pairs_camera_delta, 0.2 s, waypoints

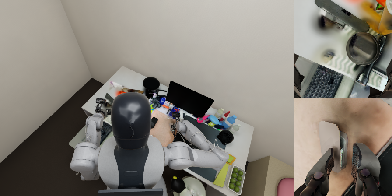R 250 261 1413, -13 17 98, 99 5 13, 25. L -336 84 1288, 8 -35 93, 99 13 -4, 121. Camera 1342, 2 -55 -83

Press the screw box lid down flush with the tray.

R: position x=-4 y=+0 z=+1 rotation rx=+1.5 ry=+7.0 rz=-5.2 grip=+12
